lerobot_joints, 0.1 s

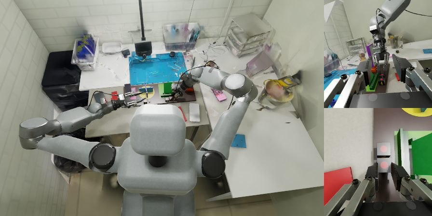R joints -131 -65 66 73 72 3 -53, 530 -63 35, -8 49 -87, 99 16 0, 24. L joints 152 15 -84 -105 -75 -44 34, 438 116 194, 37 -93 6, -92 -37 -12, 37. Camera -187 -14 1140, 50 1 -87, 4 -100 1
{"right_j1.pos": -131.0, "right_j2.pos": -64.7, "right_j3.pos": 65.9, "right_j4.pos": 73.4, "right_j5.pos": 72.2, "right_j6.pos": 3.5, "right_j7.pos": -52.8, "right_grip.pos": 24, "left_j1.pos": 152.0, "left_j2.pos": 14.6, "left_j3.pos": -84.3, "left_j4.pos": -104.8, "left_j5.pos": -75.0, "left_j6.pos": -43.7, "left_j7.pos": 33.7, "left_grip.pos": 36}

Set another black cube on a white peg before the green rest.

{"right_j1.pos": -131.8, "right_j2.pos": -64.9, "right_j3.pos": 65.9, "right_j4.pos": 72.8, "right_j5.pos": 72.1, "right_j6.pos": 3.7, "right_j7.pos": -52.5, "right_grip.pos": 0, "left_j1.pos": 152.0, "left_j2.pos": 14.6, "left_j3.pos": -84.3, "left_j4.pos": -104.8, "left_j5.pos": -75.0, "left_j6.pos": -43.7, "left_j7.pos": 33.7, "left_grip.pos": 37}
